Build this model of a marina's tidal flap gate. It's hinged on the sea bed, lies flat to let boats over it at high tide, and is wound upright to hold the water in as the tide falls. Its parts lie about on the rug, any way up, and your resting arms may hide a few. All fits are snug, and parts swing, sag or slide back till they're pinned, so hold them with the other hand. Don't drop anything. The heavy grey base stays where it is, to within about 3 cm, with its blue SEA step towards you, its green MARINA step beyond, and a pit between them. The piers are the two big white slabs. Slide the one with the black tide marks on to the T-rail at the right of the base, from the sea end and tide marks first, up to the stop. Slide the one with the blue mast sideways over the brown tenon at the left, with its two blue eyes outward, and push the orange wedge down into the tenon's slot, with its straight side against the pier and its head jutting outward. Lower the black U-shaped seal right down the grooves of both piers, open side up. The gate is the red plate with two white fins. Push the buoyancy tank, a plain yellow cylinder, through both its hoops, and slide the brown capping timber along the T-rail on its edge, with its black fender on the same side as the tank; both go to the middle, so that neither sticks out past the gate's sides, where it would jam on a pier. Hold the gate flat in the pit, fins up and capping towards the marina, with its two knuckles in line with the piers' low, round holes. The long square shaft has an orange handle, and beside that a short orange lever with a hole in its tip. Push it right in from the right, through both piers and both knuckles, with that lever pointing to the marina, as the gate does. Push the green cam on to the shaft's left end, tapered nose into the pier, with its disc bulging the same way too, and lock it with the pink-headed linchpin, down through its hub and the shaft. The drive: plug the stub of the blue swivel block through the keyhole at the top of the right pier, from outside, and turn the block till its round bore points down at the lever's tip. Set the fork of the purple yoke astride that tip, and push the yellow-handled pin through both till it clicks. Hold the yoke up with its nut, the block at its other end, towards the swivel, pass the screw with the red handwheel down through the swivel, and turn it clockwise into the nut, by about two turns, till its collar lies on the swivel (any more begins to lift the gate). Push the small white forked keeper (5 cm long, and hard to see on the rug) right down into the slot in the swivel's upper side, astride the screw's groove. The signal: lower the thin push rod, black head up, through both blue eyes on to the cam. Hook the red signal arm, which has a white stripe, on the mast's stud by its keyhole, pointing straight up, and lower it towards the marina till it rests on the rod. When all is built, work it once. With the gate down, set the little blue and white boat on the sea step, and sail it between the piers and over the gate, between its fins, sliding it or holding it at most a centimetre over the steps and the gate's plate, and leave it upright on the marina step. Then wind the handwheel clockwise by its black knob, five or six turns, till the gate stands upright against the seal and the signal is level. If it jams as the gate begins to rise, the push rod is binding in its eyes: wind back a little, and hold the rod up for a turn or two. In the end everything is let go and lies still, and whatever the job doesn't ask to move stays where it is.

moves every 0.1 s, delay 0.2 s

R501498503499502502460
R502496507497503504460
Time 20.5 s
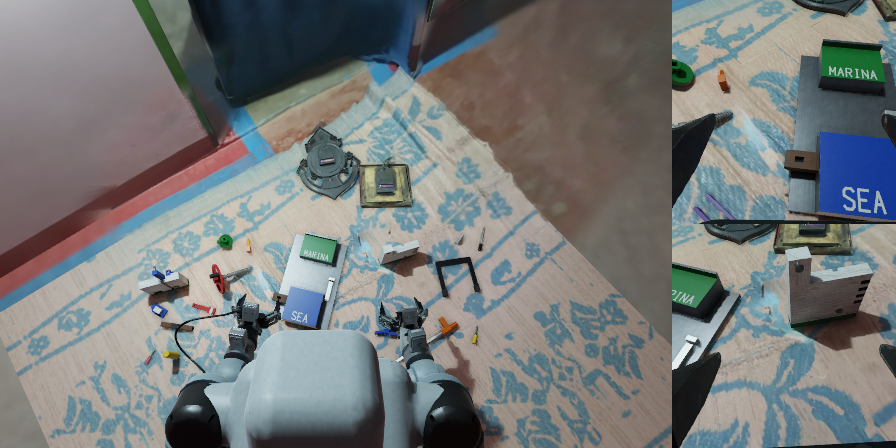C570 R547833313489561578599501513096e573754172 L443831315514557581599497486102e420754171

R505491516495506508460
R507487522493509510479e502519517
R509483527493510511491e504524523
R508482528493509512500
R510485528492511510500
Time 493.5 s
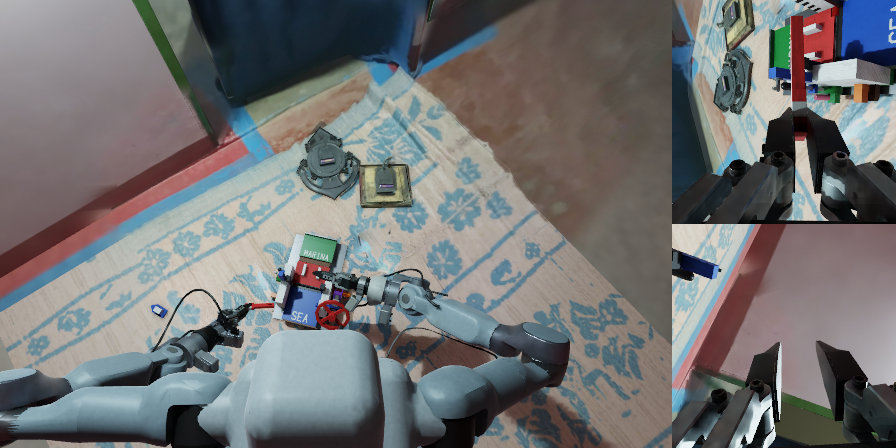C570 R483811327405510528480408467025e615751262 L436821306550563559477576439008e354698239

L503500509507508514492
L504499509508508514492
L505499508508509514492
L505499507507509514492
L505499509507508513492
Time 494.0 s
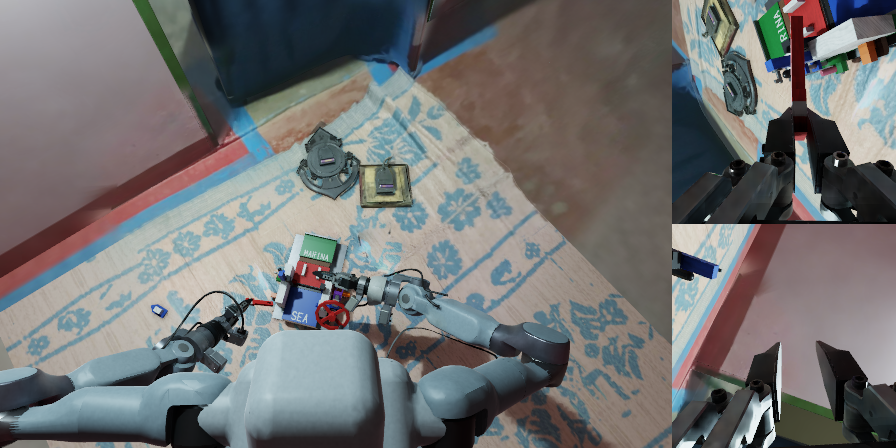C570 R483811327405510528480408467025e615751262 L436822310543568560450573454008e354700239

L505499509508508513492
L504499508508508514492
L504499507507508514492
L505499508507509513492
L505499508507509513492
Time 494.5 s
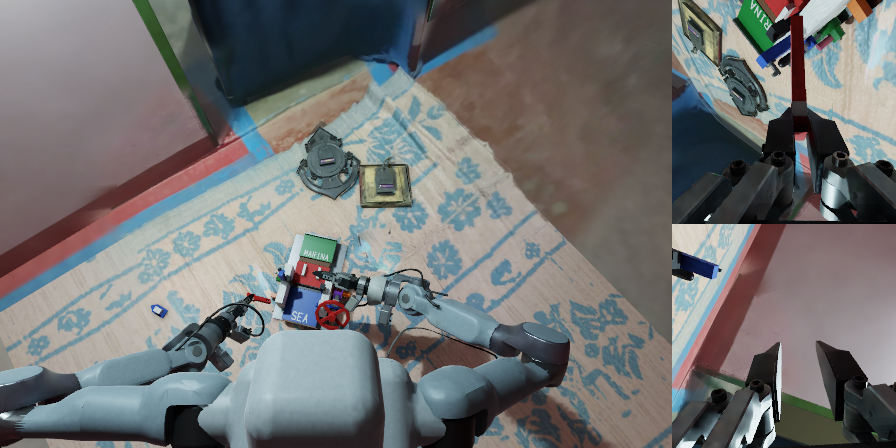C570 R483811327405510528480408467025e615751262 L436823314532570563423558475008e354706239

L504500508507508514492
L506500509507508514492
L507500510507509513492
L508500517506509513492
L507502522505509514492
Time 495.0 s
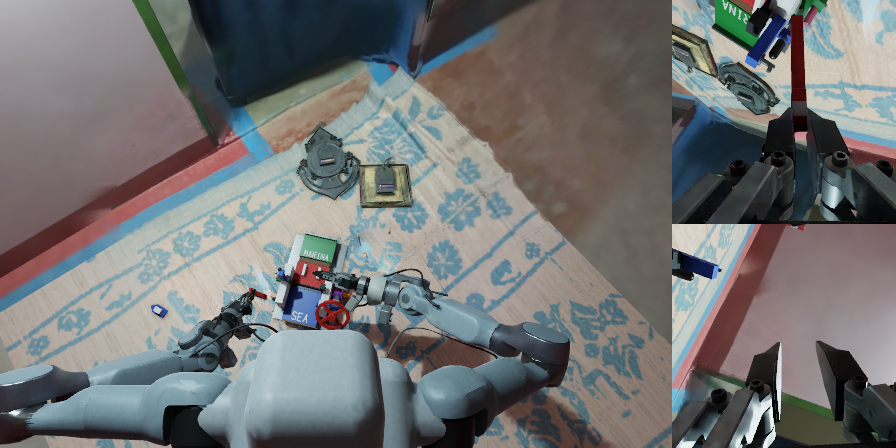C570 R483811327405510528480408467025e615751262 L437824318524570567408538493008e355714240

L508501530505510514492
L507501531505509514492
L505499522504505508492
L506500517502504506492
L505501517502505508492
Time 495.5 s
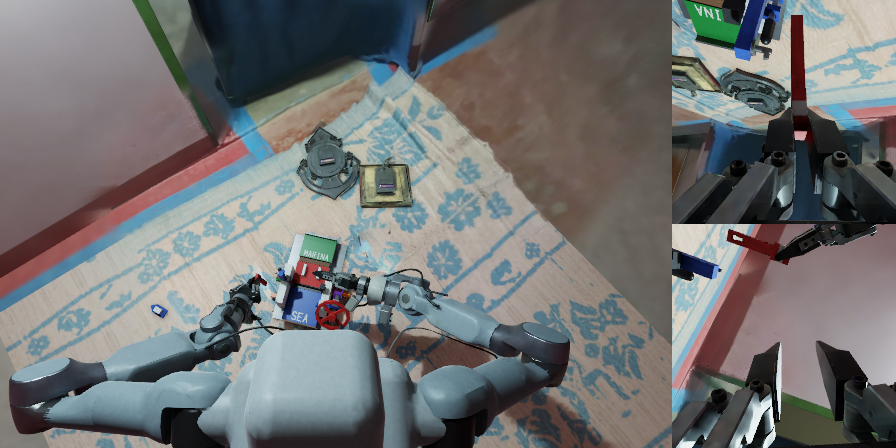C570 R483811327405510528480408467025e615751262 L440825331518571568402514511008e357725244

L506499518503505507492
L504500513502504505492
L505500509502502504492
L506500507501502503492e505513501
L509500505501502502492
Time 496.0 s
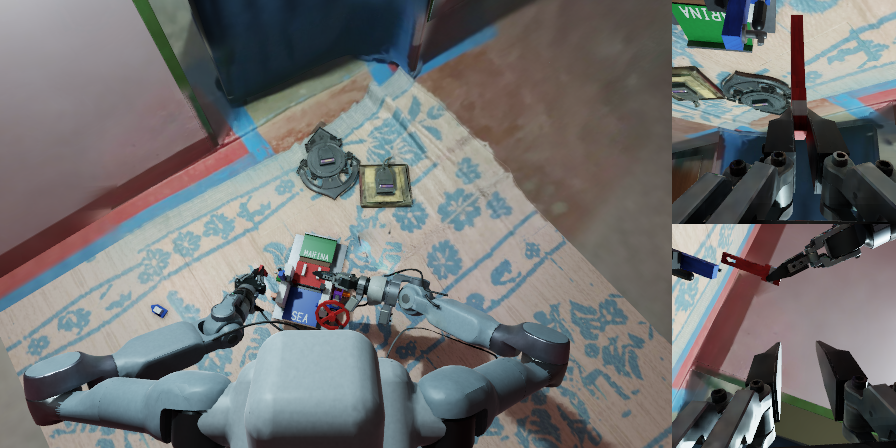C570 R483811327405510528480408467025e615751262 L442825337514570570402503517008e359731246

L507500505501502502492
L506501502
L505500502
L507500500
L506499499
